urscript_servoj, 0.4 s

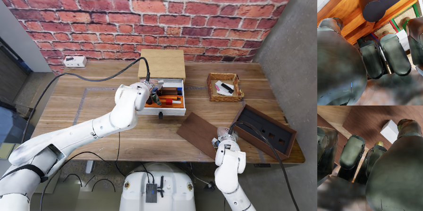R joints -73 -26 -16 -130 -95 -45 65, 408 -300 56, 11 14 -98, -79 61 0, 38, tips 40 -136 241, 42 -185 242, 32 -140 150, 53 -143 143, 67 -149 120. L joints 5 36 67 -119 45 56 -56, 569 4 204, -2 -23 -97, 100 4 -3, 31, tips -7 146 238, -7 189 237, 4 149 142, 22 154 133, 41 162 118. Camera 148 3 833, 52 0 -85, 1 -100 0
servoj([-1.2708, -0.4549, -0.2742, -2.2673, -1.6604, -0.7899, 1.1318]) # right
rq_move(152) # right
set_thumb([0.040, -0.136, 0.241]) # right
set_index([0.042, -0.185, 0.242]) # right
set_middle([0.032, -0.140, 0.150]) # right
set_ring([0.053, -0.143, 0.143]) # right
set_little([0.067, -0.149, 0.120]) # right
servoj([0.0931, 0.6273, 1.1704, -2.0702, 0.7780, 0.9760, -0.9848]) # left
rq_move(172) # left
set_thumb([-0.007, 0.146, 0.238]) # left
set_index([-0.007, 0.189, 0.237]) # left
set_middle([0.004, 0.149, 0.142]) # left
set_ring([0.022, 0.154, 0.133]) # left
set_little([0.041, 0.162, 0.118]) # left

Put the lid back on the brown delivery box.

servoj([-1.2486, -0.4342, -0.2778, -2.1808, -1.6112, -0.7791, 1.0443]) # right
rq_move(143) # right
set_thumb([0.040, -0.137, 0.241]) # right
servoj([0.0893, 0.6276, 1.1702, -2.0729, 0.7777, 0.9777, -0.9881]) # left
rq_move(155) # left
set_thumb([-0.009, 0.143, 0.239]) # left
set_index([-0.007, 0.190, 0.237]) # left
